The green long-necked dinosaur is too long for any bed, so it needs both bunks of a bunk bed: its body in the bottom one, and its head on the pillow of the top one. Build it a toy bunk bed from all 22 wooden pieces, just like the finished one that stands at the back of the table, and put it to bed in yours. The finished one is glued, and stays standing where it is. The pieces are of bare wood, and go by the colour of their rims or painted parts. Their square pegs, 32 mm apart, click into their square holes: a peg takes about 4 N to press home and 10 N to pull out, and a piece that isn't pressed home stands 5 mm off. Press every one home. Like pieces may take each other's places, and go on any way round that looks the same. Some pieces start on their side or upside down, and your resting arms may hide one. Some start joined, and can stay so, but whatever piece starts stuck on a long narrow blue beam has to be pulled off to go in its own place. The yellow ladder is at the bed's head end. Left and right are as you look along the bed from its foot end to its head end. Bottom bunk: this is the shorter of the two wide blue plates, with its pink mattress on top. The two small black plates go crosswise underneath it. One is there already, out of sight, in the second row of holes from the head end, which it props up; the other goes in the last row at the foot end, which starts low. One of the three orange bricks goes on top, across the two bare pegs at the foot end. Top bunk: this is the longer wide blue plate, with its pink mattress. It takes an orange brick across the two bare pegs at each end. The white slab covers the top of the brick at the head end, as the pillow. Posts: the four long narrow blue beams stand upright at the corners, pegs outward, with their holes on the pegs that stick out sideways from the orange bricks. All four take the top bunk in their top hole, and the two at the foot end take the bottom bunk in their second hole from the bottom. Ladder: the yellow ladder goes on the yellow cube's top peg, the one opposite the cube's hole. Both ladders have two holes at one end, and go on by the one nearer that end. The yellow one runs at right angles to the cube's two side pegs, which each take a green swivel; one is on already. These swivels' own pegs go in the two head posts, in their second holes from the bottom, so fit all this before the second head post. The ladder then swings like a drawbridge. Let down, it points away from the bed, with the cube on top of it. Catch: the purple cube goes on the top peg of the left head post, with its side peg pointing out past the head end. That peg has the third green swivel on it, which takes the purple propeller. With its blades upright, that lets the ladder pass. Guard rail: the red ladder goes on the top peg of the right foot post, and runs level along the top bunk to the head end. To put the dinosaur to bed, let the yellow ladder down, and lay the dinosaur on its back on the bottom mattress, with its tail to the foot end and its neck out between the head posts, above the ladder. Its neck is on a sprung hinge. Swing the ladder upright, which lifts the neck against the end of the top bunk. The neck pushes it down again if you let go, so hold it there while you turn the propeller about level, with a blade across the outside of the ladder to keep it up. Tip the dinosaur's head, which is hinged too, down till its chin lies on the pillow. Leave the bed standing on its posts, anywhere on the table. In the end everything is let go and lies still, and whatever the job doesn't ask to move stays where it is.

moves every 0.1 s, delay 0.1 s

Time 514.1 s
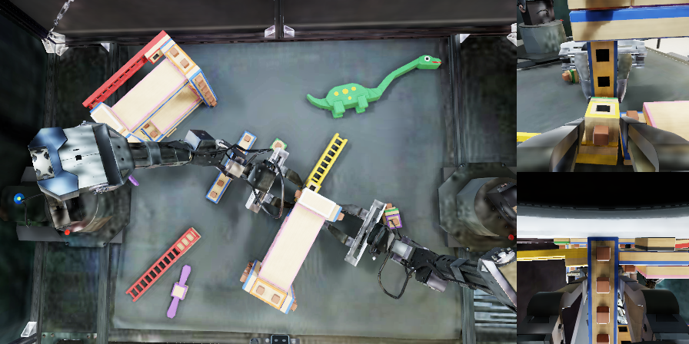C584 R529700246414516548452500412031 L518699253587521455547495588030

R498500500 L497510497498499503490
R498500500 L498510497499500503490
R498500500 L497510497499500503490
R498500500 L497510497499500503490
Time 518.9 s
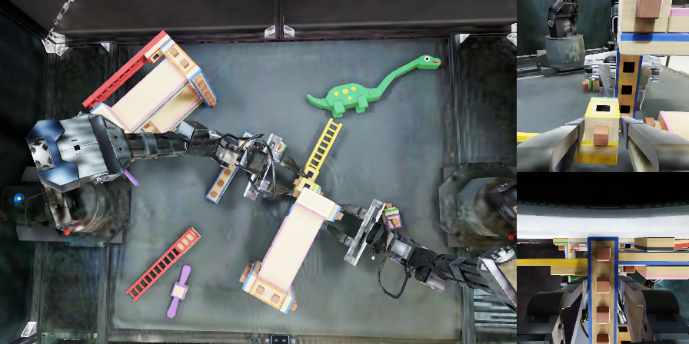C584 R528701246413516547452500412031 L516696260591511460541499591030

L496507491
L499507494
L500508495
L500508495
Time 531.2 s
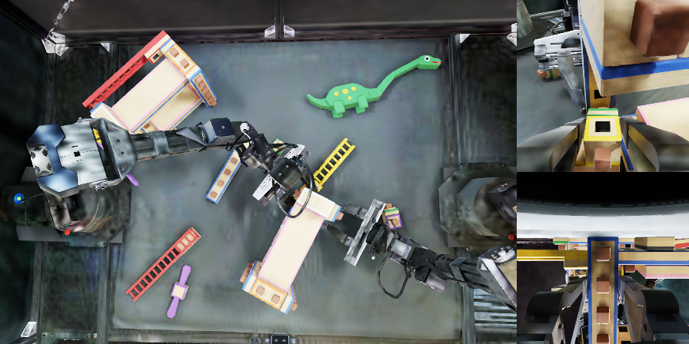C584 R528700247413516547452500412031 L521697252568539438566502575031

L503500505498495496490
L500502504497494495490
L497505503497493496472
L497505503498494498472
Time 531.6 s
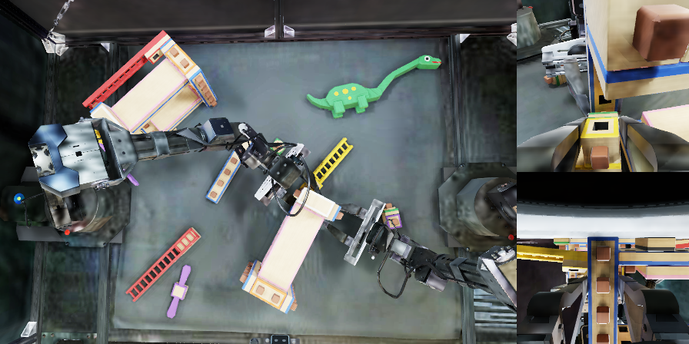C584 R528701247414516547452500412031 L522696252574533441563499578029

L498505503499496500472
L498504504
L498504504
L498504504
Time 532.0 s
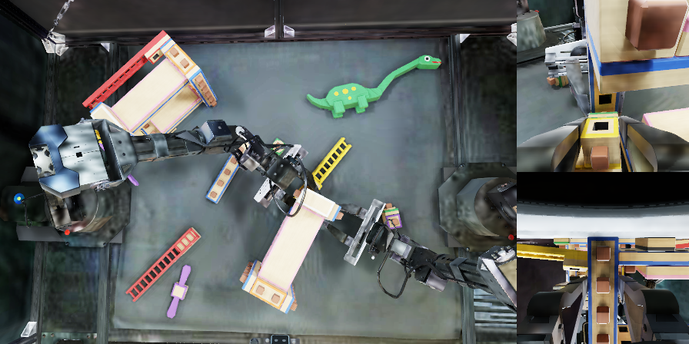C584 R528701247414516547452500412031 L523696252575532442561499579029

L497505504
L497505504
L497504504
L497504504
L497504504
L497504504
L497504503
L497505504
L497505503499498498490
L497505502499497495490
L498505503498495492490
L498505502497495492490
L497505502497496495490
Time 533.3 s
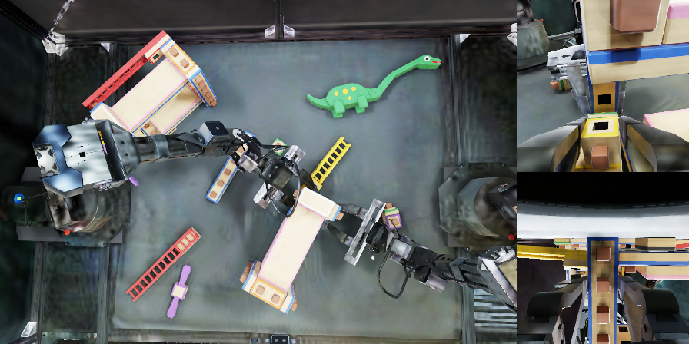C584 R528700247414516548452500412031 L522696252579524444559495581029

L498504502498497499490
L498505502
L497506503
L497506502
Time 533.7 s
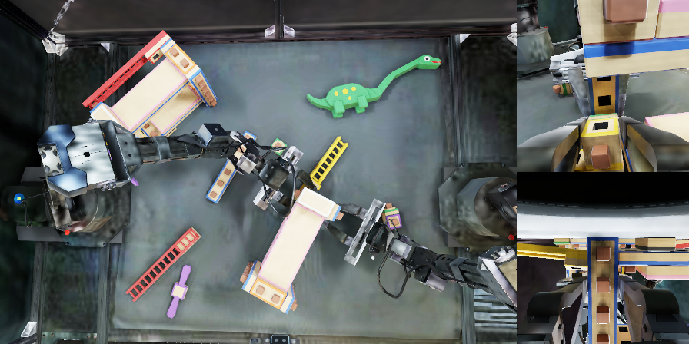C584 R528701247414516548452500412031 L523696252580522445558495581029

L497505503
L497505503
L497505503
L496507501501498500490
L495508500502498498490
L494509500502497496490
L494510500500496495490
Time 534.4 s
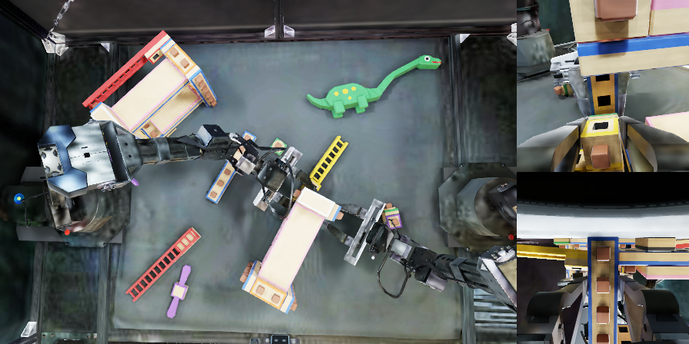C584 R528701247414516548452500412031 L522696251582520446556491582029

L494510500499495494490
L494511501498495494490
L494511502498496497490
L495510502
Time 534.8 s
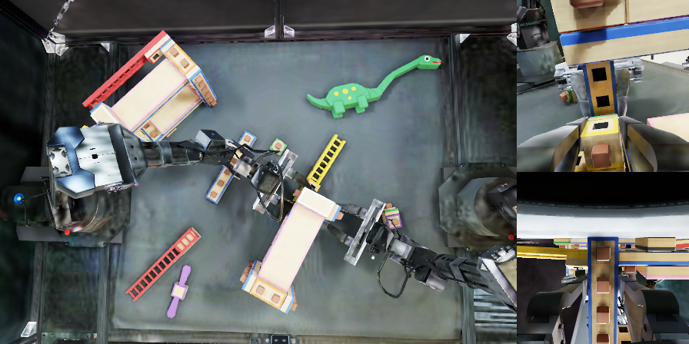C584 R528701247414516548452500412031 L522696251586511450551487585029

L495511502
L495510502
L495511502
L494511501
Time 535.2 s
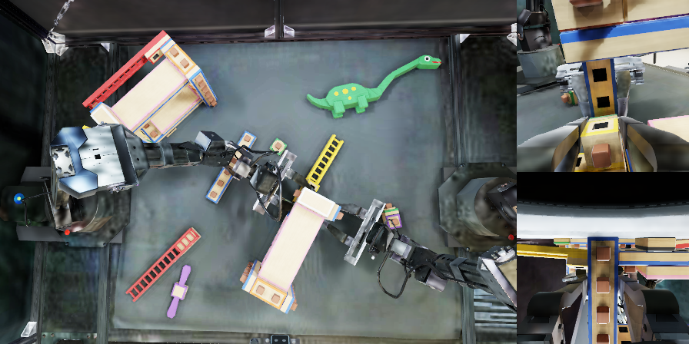C584 R528701247414516548452500412031 L522696251586510450551487585029

L494511501
L494511501
L494511502
L491513500501499501490
L488514498501498500490
L487511502502498499490
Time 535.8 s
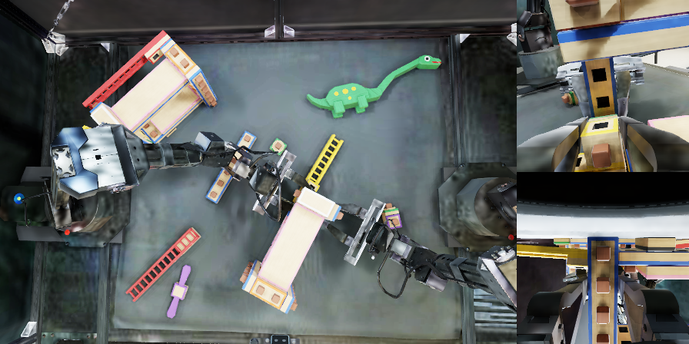C584 R528701247414516548452500412031 L522696251587508452549485586029

L486507507504498500490
L490507509504498500490
L493508511503497499490
L493509505
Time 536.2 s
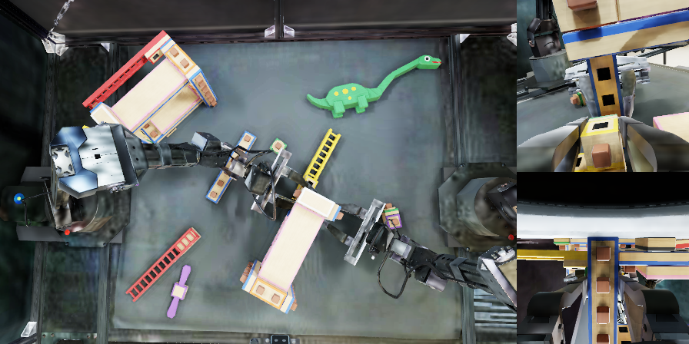C584 R528701247414516547452500412031 L522695255590506456544480587029

L494511501501500501490
L494513502501500502490
L495514502501500502490
L494517501
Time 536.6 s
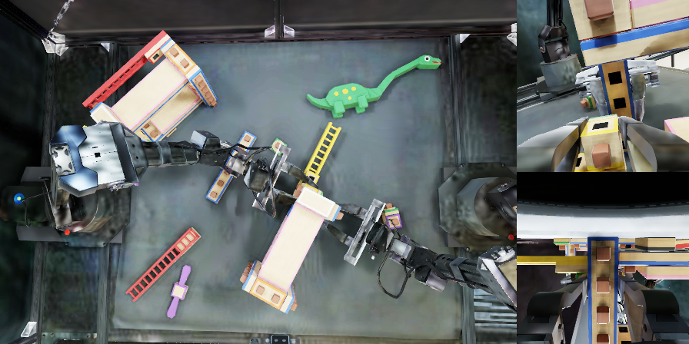C584 R528701247414516547452500412031 L522694256591503458541478588029

L493518499501501503490
L492519497501502503490
L492519496501502503490
L492518496501502504490
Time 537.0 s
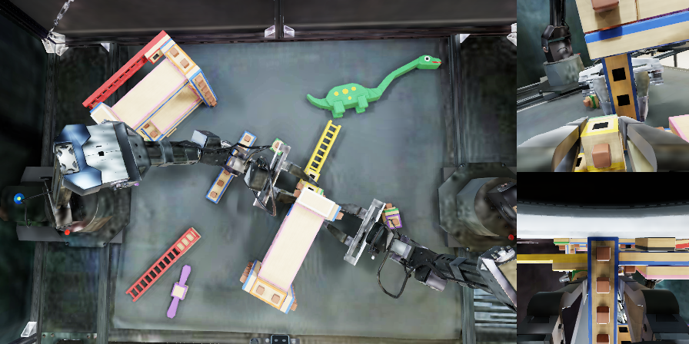C584 R528701247413516547452500412031 L522695257591502459541478589029

L492517496501502504490
L493515496501502504490
L493516496501502504490
L492516497501502504490
L492516496501502504490
L493512497501502503490
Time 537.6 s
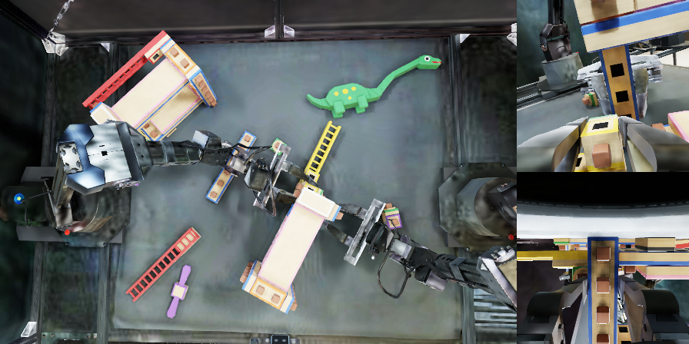C584 R528701247413516547452500412031 L522697256591503458542477588029

L494510498500501503490
L496506499
L497503500
L499502499
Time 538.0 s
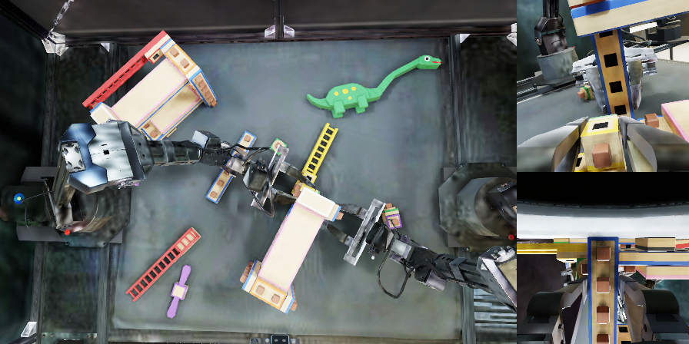C584 R528701247413516547452500412031 L521699256590505457543478588029

hold
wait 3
L500500500501500501490
L499502500
L498500501501500502514
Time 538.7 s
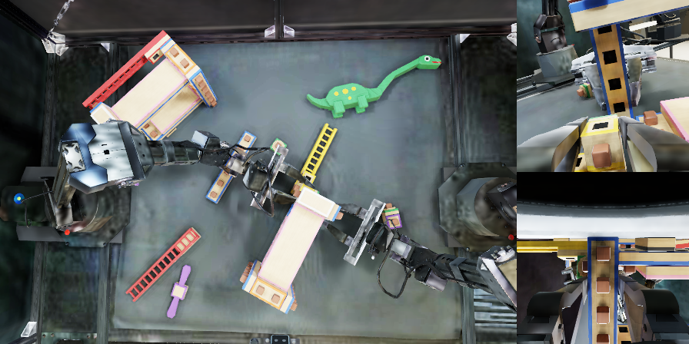C584 R528701247413516547452500412031 L521700256590507457543478588029

L497498502501500501512
L497497503501500501510
L497495504501500501500
L497494504
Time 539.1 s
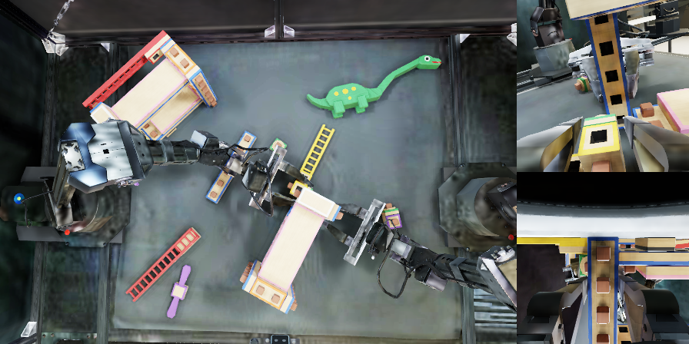C584 R528701247413516547452500412031 L519702256590510457544478587039

L496494503501500501500
L498493503
L499494501
L500493501
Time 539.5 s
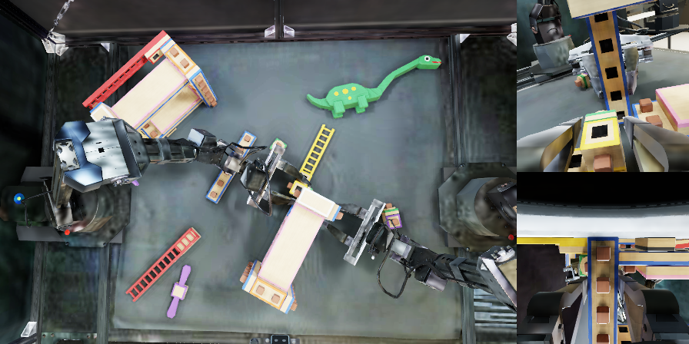C584 R528701247413516547452500412031 L518702257590512457544478587039

L501493502
L501493502
L501494501
L501495501
L500497500
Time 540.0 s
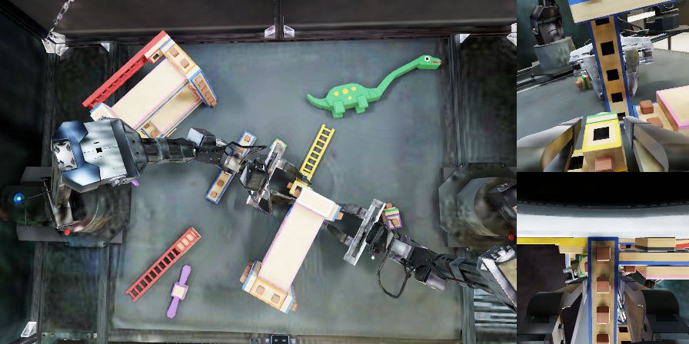C584 R528701247413516547452500412031 L518701257590511457544478587039

hold
hold
hold
L497501502498500505500
L495505502496500510500
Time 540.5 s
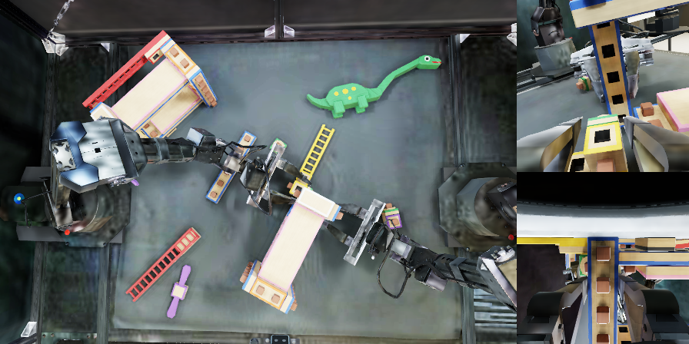C584 R528701247413516547452500412031 L518700257590512457544479587039

L494506504496499512500
L494506504496499512500
L493507503496500511500
L493507504496500511500
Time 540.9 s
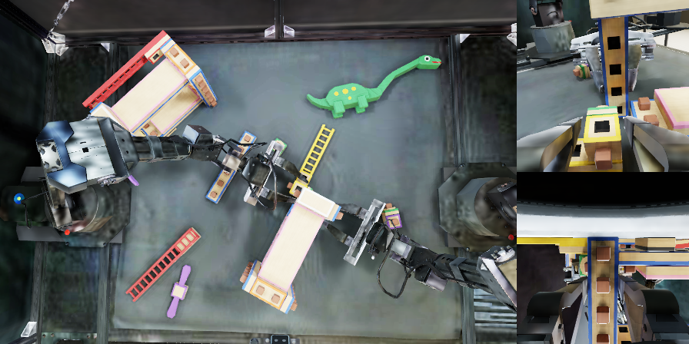C584 R528701247413516547452500412031 L516702258588521457546491589039

L494506503497501509500
L497504502499500505500
hold
hold
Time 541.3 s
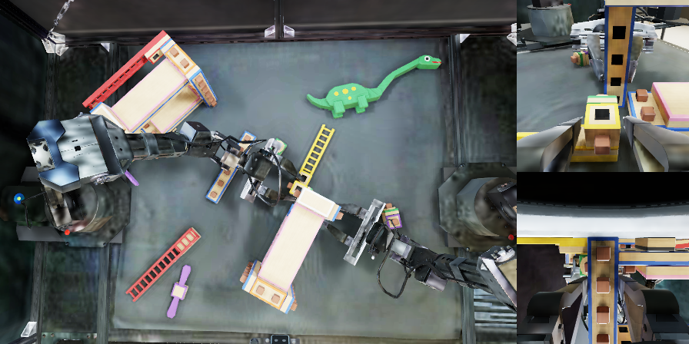C584 R528701247413516547452500412031 L514703259586527456546499589039

hold
hold
L500500499501501500461
L500500499501501500461
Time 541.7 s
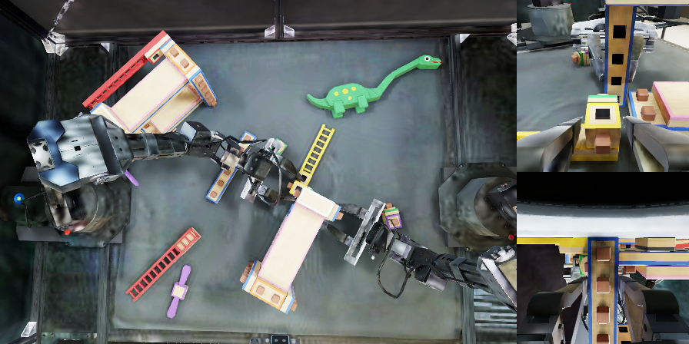C584 R528701247413516547452500412031 L514703259586528456546498589031

L501499500500500500470
L501499500500500500470
L501499500500500500470
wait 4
L502498496502503502490
L503496492503507505490
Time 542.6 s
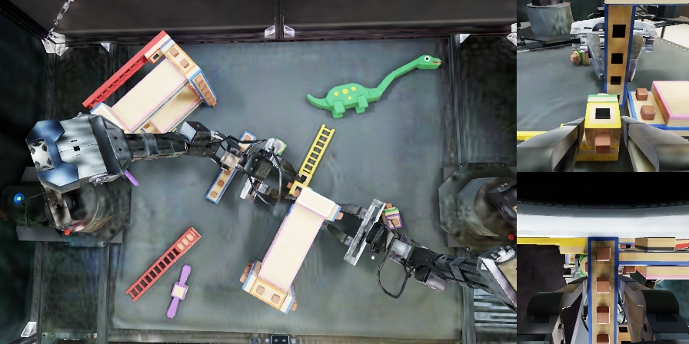C584 R528701247413516547452500412031 L514703259585529456547499588031

L504494489504509506490
L504493488505510506490
L505494489505509506490
L506495491504508505490
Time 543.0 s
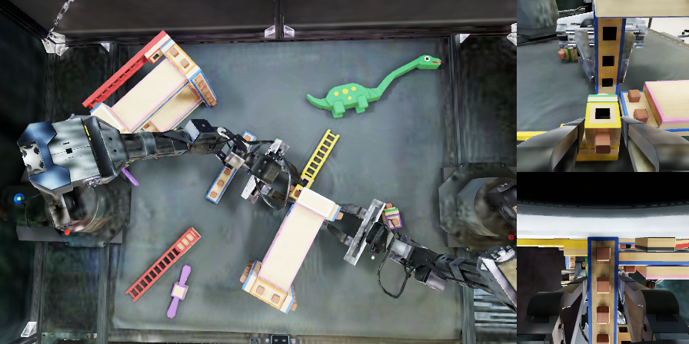C584 R528701247413516547452500412031 L515702256577538449555500583031

L506497492503507505490
L506497492503507505490
L505498494502505503490
L504498497501503500490
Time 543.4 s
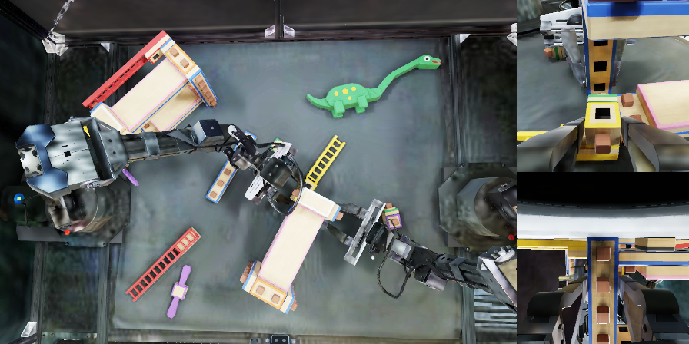C584 R528701247413516547452500412031 L516701254570544444561502579031

L502499499
L502500499
hold
hold
hold
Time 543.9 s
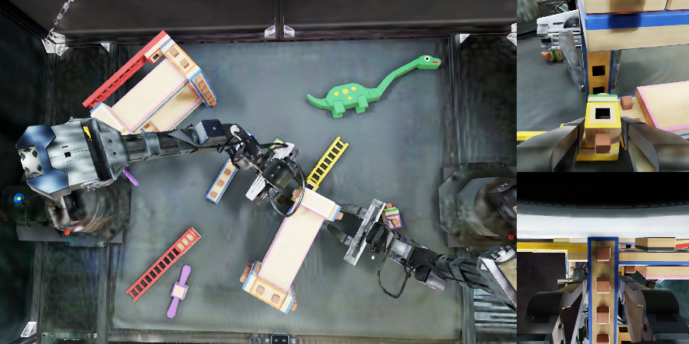C584 R528701247413516547452500412031 L517701254570544444562501579031

hold
L500502499
hold
hold
hold
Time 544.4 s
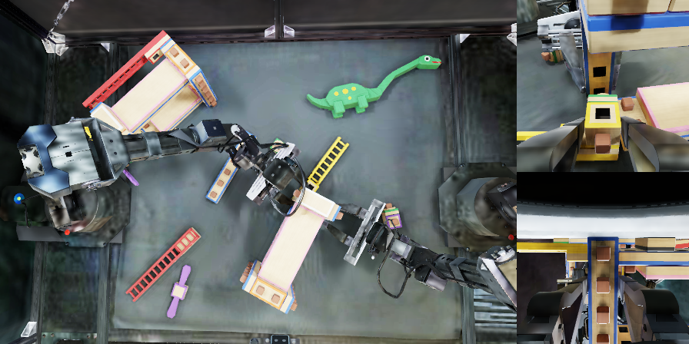C584 R528701247413516547452500412031 L517701254570544444562502579031

hold
L501501499
L502499499
L503499498
L504499498
L504499501
L505498502
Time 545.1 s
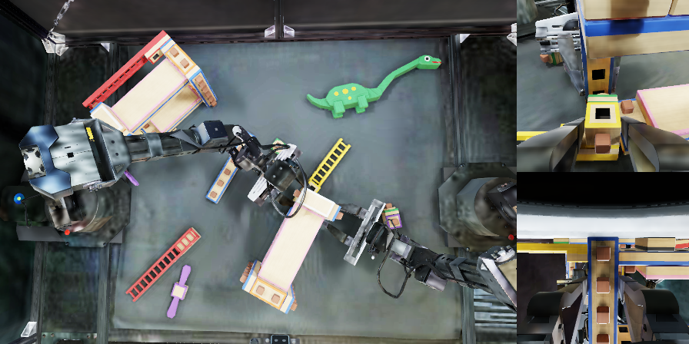C584 R528701247413516547452500412031 L518701253570544443562501578031

L504497503
L504495503
L505495504
L505494505
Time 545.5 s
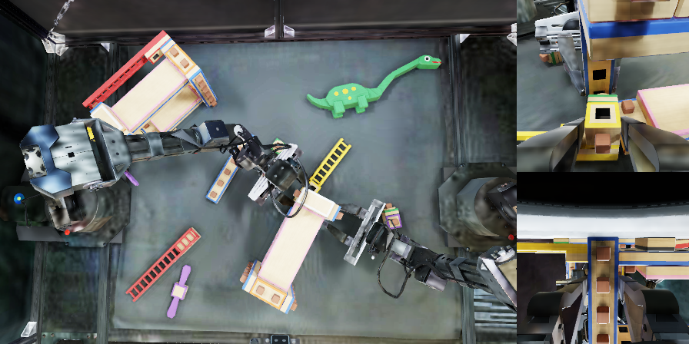C584 R528701247413516547452500412031 L518701253569544443563502578031

L505495505
L505495504
L505495503
L505495503
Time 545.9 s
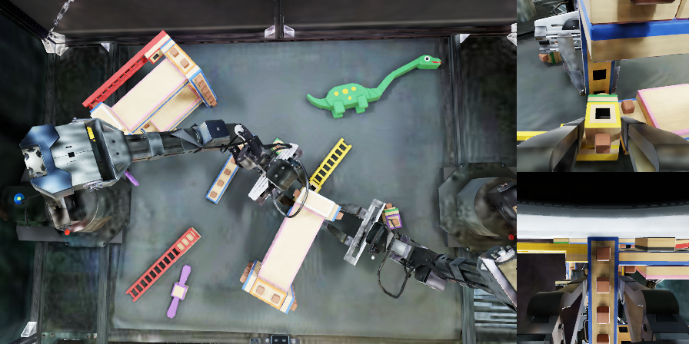C584 R528701247413516547452500412031 L518701253569545443563502577031

L504496503
L505495504
L505495504
L505495504
L505494506
L506493507
L507491508
L508490509
L507490508
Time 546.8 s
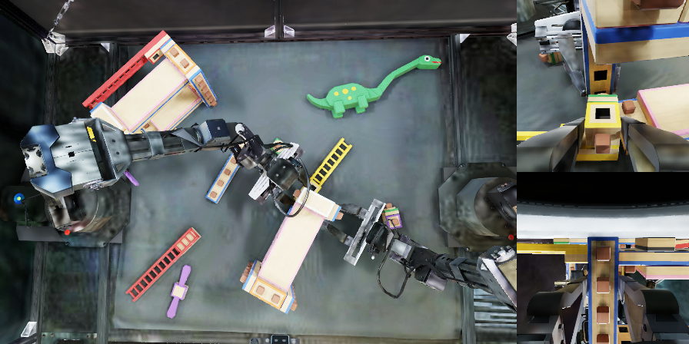C584 R528701247413516547452500412031 L519700254568545443564502577031

L506492506
L505493506
L505493506
L505493507
L505493507
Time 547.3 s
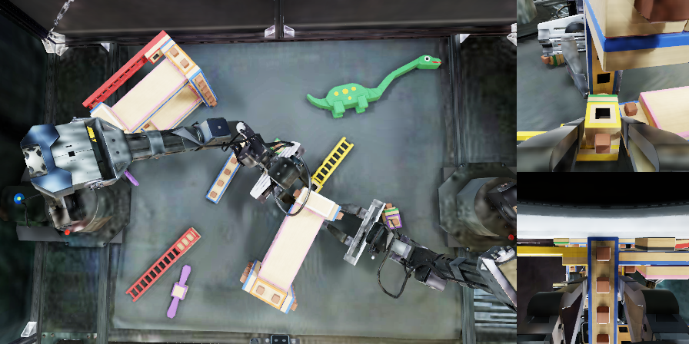C584 R528701247413516547452500412031 L519699254568545442564502577031

L504494506
L504494505
L504494506
L504494505
L504494505499496498490
L504495504498494496490
L503495503497493495490
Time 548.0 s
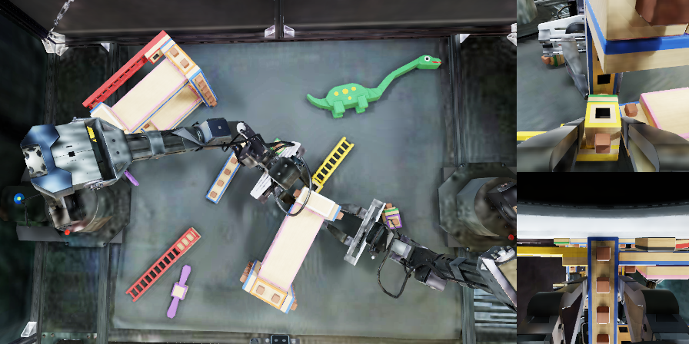C584 R528701247414516548452500412031 L519699254569544443563502577031

L502496502496492496490
L503495502496492495490
L502497502498492494490
L502496501499493493490
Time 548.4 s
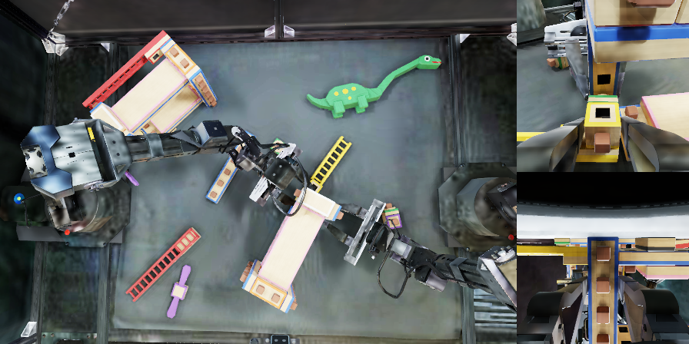C584 R528701247414516548452500413031 L519700253575539446558500581031

R499499499 L502496501498493494490
R498499499 L502497501498493494490
R498499499 L502497501499493494490
L502498501497494495490
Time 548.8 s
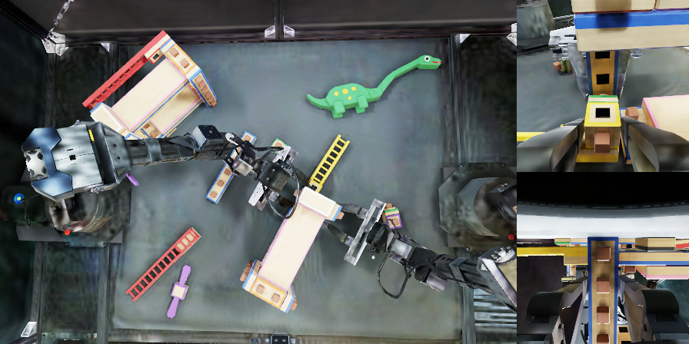C584 R528701247414516548451500413031 L519700253580534451554496584031

L502498501495495496490
L502498501494496496490
L502499501494496497490
L502498501495496497490
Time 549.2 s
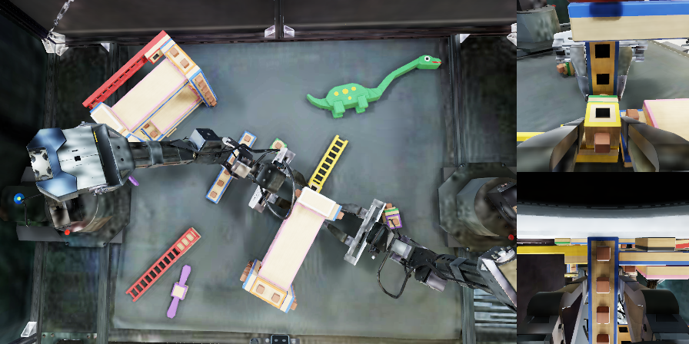C584 R528701247414516548451500413031 L519701252583529452551498586031

L501498501497497498490
L501497502
L501497502
L501497503
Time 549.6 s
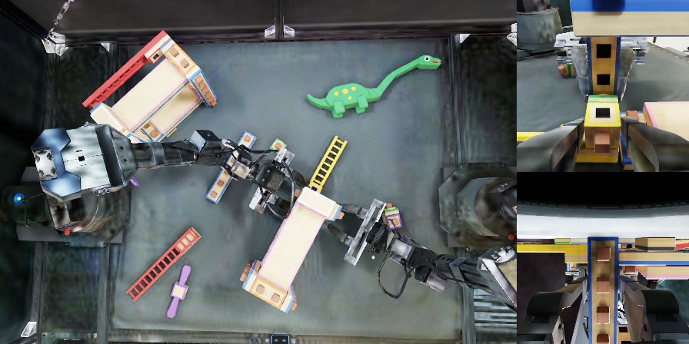C584 R528701247414516548451500413031 L520701252584527453549499587030

L501497503
L501497502
L501497502
L501497503
L501500498499498497490
L500501494498497495490
L500503491498497495490
L499502491498498496490
L498502490497498496490
